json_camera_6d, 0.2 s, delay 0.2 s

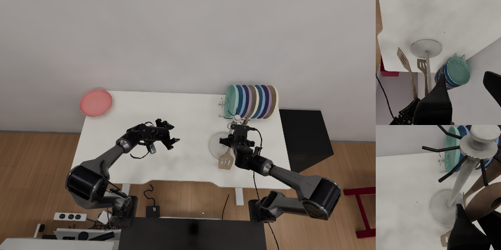R 208 52 956, 5 -27 96, 99 11 -2, 23. L -63 42 968, 55 4 83, -41 -86 31, 59. Camera 1141, 2 -46 -89
{"right": {"position": [0.208, 0.052, 0.956], "rotation": [0.098, -0.958, -0.271, 0.994, 0.108, -0.022], "gripper": 0.023}, "left": {"position": [-0.063, 0.042, 0.968], "rotation": [-0.724, 0.515, 0.458, -0.410, -0.856, 0.314], "gripper": 0.059}}

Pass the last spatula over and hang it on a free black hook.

{"right": {"position": [0.209, 0.041, 0.965], "rotation": [0.091, -0.931, -0.354, 0.994, 0.107, -0.025], "gripper": 0.000}, "left": {"position": [-0.063, 0.042, 0.968], "rotation": [-0.723, 0.517, 0.459, -0.412, -0.855, 0.315], "gripper": 0.059}}
